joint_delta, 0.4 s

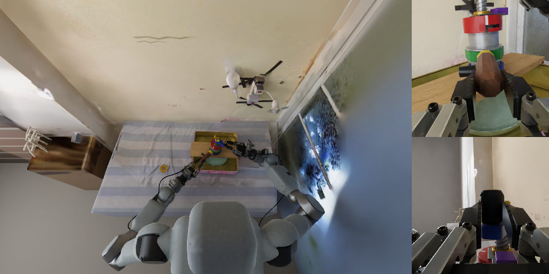R joints -34 47 -20 71 77 32 -68, 492 -68 255, 23 90 37, 97 -24 -3, 23. L joints 74 -49 -2 -100 -29 -24 16, 437 63 125, 71 -70 0, -70 -71 -1, 26. Camera 36 25 1293, 43 1 -90, 0 -100 -1

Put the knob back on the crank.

R495503510497497498496487 L500500500500500500500487
